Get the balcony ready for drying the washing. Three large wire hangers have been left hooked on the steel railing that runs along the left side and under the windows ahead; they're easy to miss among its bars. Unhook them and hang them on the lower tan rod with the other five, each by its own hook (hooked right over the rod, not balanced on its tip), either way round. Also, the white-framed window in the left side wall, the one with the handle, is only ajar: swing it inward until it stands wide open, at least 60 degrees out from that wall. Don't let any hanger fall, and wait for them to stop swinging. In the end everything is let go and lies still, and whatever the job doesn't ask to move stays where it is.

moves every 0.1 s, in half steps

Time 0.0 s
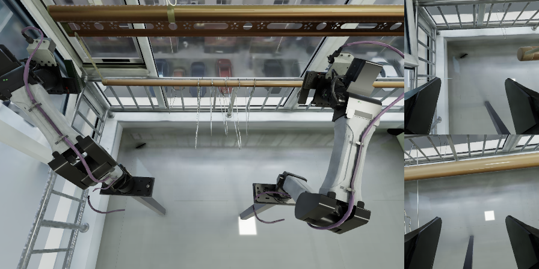C563 R589642357507558581600502490087 L381639372506555583600501493087

L470500502506492502486
L438500504510484503486
L434498504510482503492
L424494509514482505483
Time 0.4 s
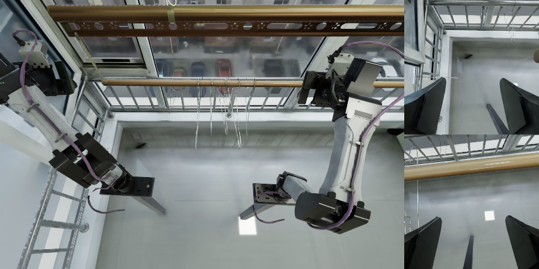C563 R589642357507558581600502490087 L374639371499553585600502500070

L421494513518482507483
L409494514520478507489
L403492517522478506482
L401486519523478508483
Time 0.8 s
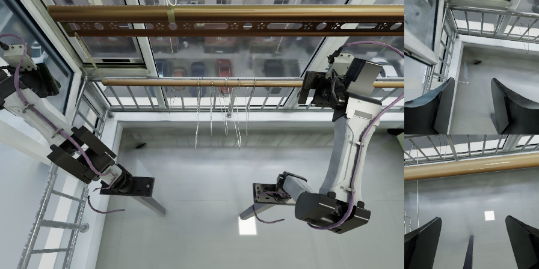C563 R589642357507558581600502490087 L361640372486548587599504513045

L401484517525478508490
L401482515525476510483
L399482513525476510483
L399482513523476510489
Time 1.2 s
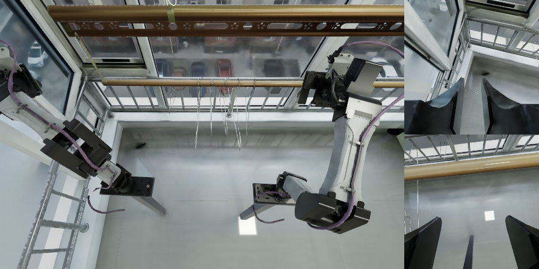C563 R589642357507558581600502490087 L347640373475539589597505526023

L393482511523474512484
L392484509523472512485
L392484507523470512492
L390480507523470512494
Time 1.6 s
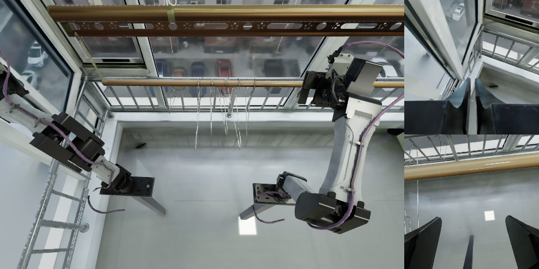C563 R589642357507558581600502490087 L332641375462530587592505538003

L388478506523470512494
L388478504523468512500
L386472502523468514500
L386464502523468516500
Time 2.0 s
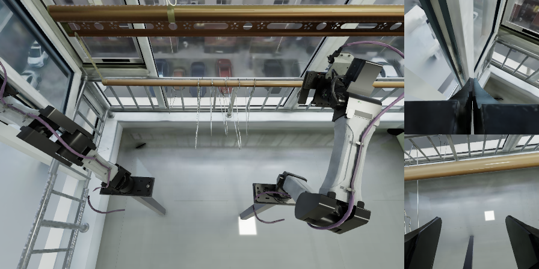C563 R589642357507558581600502490087 L318644376451525584586502550000

L386456500525468518500
L384448506525468520500
L384444510525468520500
L389444514523470520500
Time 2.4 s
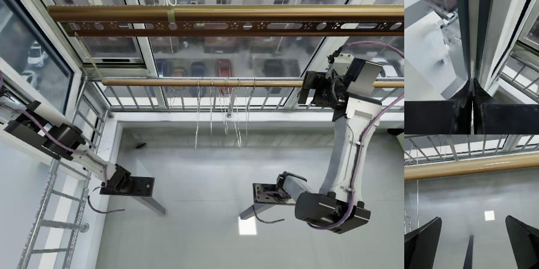C563 R589642357507558581600502490087 L302644378439517578579501562000

L393448521521472519500
L398452527519474517500
L402454535519476517500
L413460546515482515500
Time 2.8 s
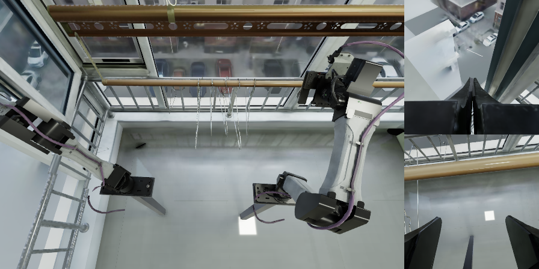C563 R589642357507558581600502490087 L287643382430510571571500571000

L426464563513490513500
L441466570513496511500
L455472577509504507500
L463482581506508504500
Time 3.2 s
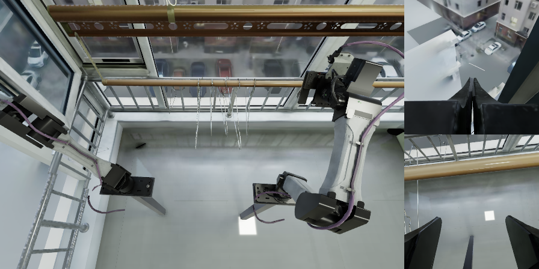C563 R589642357507558581600502490087 L277639393429502571571501571000

L471492578504510500500
L502504558500510498500
L529512536500510494500
L547508519500510496500
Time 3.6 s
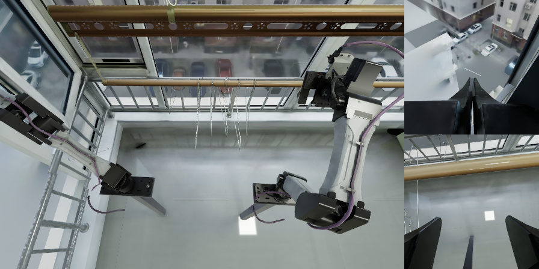C563 R589642357507558581600502490087 L275639400432502573573500568000

L557500512500512498500
L581474513502514504500
L599442517507518512500
L604424519509518517500
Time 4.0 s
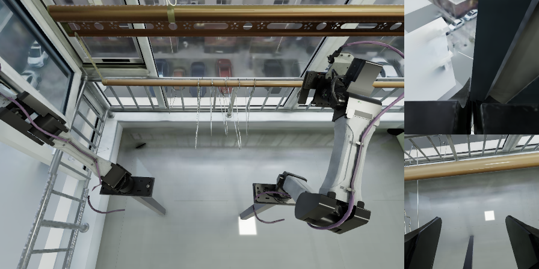C563 R589642357507558581600502490087 L284649398433512573573496568000

L612416531513524519500
L621420542513528519500
L632426553513532517500
L612428557513532515500
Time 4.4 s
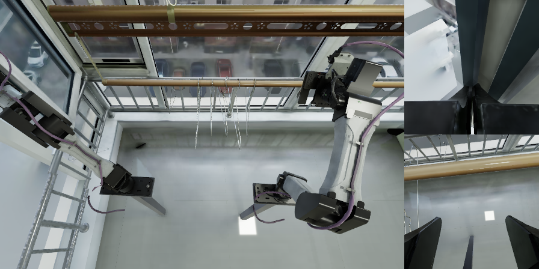C563 R589642357507558581600502490087 L294648396434511574574498567000

L619428564513536515500
L627430566515538515500
L639436563513540513500
L645436564515546513500
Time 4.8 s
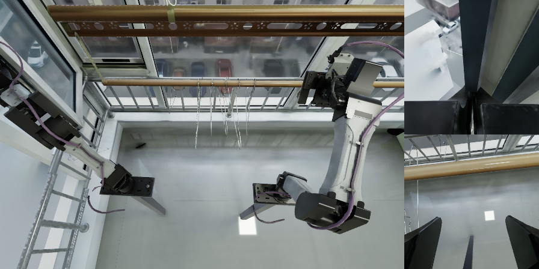C563 R589642357507558581600502490087 L305647399439511579579498561000

L616436560515542513500
L618436562515544513500
L622440558515544513500
L628444555513544511500
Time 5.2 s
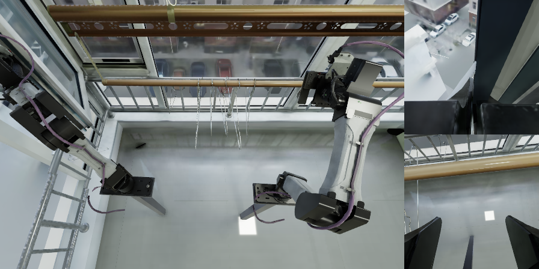C563 R589642357507558581600502490087 L318645405450509586586498551000

L632444557513546511500
L630446559513546511500
L630448561513546509500
L628448561513546509500
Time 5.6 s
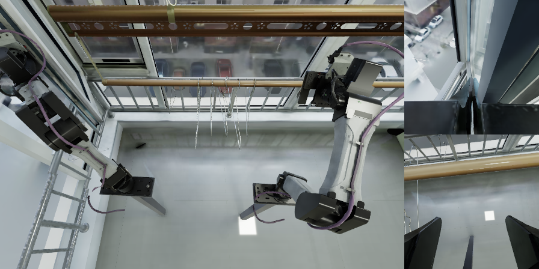C563 R589642357507558581600502490087 L330645411461509592592497539000

L626450562513546509500
L626452562513544509500
L622452560513542509500
L618452560513542507500
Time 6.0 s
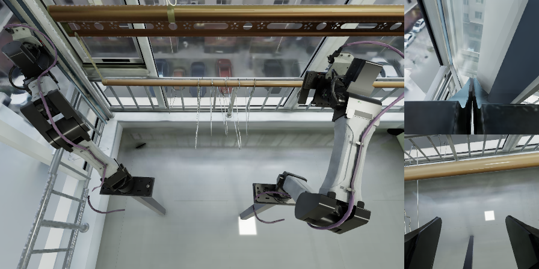C563 R589642357507558581600502490087 L345644421476508597597497524000

L617452564515542507500
L617452570515542507500
L613452575515542507500
L610458581512542505500
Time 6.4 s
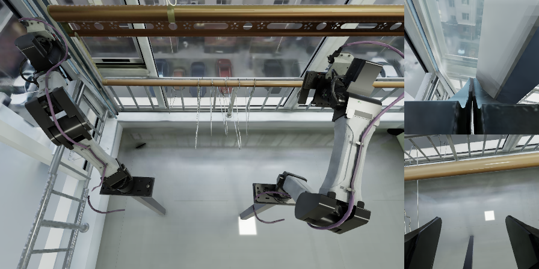C563 R589642357507558581600502490087 L356643428487507599599497514000

L610460583512542505500
L606466581510540503500
L601472577508538503500
L593476570506536502500
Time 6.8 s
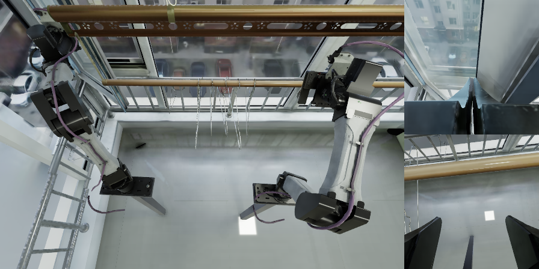C563 R589642357507558581600502490087 L368641441501504600600499499000

L582480559506532502500
L571482549504530502500
L563484540504526500500
L550486531502522500500
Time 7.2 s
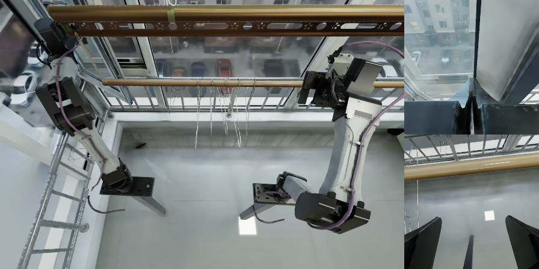C563 R589642357507558581600502490087 L375639448509502600600499491000

L546490525502518500500
L540492523502516500500
L538494524502516500500
L538494526502516500500
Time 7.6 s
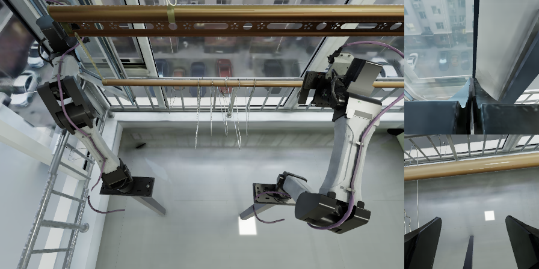C563 R589642357507558581600502490087 L377639450512502599599499488000

L538494526500516500500
L540496525500516500500
L540496521500514500500
L539496515500514500500
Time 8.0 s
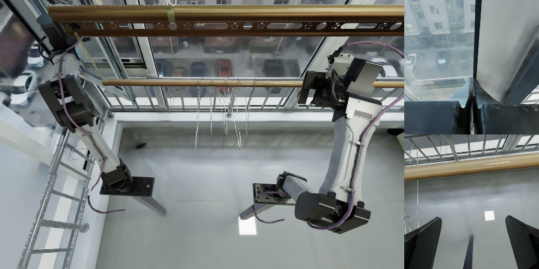C563 R589642357507558581600502490087 L377639452513502599599499487000

L537496514500514500500
L537496512500514500500
L537496512502514500500
L537496512502514500500
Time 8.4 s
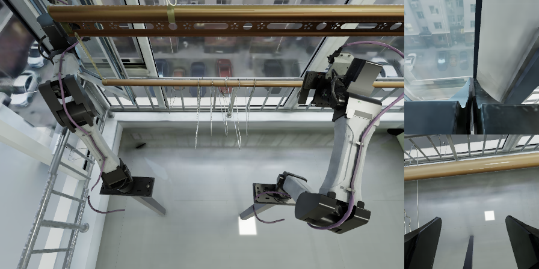C563 R589642357507558581600502490087 L377639452514502599599499486000

L537496512502512500500
L533496508502512500500
L530498504500512500500
L526496500500510500500
